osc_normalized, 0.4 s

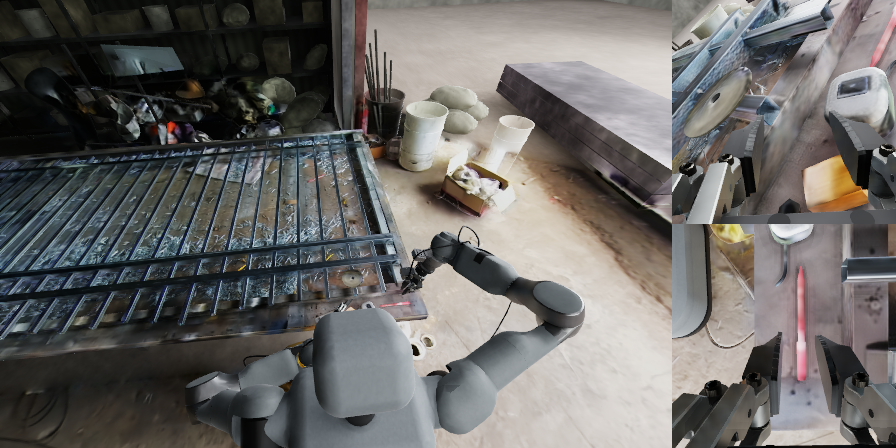R 445 -267 136, 0 35 -94, 100 0 0, 24. L 438 -60 71, 74 -59 -34, -66 -54 -51, 43. Camera -120 38 1153, 70 -4 -71, -9 -100 -3

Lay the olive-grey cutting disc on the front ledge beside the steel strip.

[0.002, 0.000, -0.003, 0.000, 0.000, 0.000, 0.51, 0.052, 0.035, 0.036, 0.302, -0.318, -0.031, 0.33]
